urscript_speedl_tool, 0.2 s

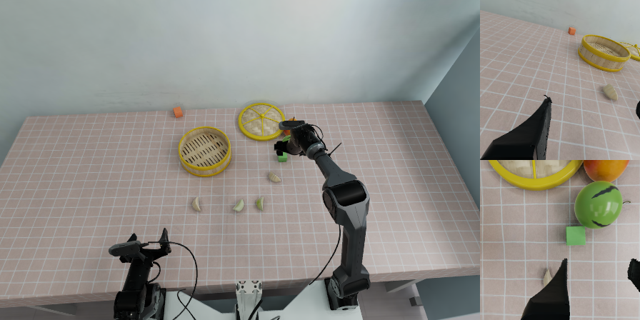R 180 916 650, -1 94 35, 100 2 -1, 72. L -304 896 316, -3 36 93, 98 -19 11, 100. Camera 1023, -1 83 56, 100 2 0

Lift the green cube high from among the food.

speedl(in_tool([0.008, -0.020, 0.053, -0.02, -0.06, -0.01]), a=5) # right
rq_move(72) # right
speedl(in_tool([0.000, 0.000, 0.000, 0.00, 0.00, 0.00]), a=5) # left
rq_move(0) # left
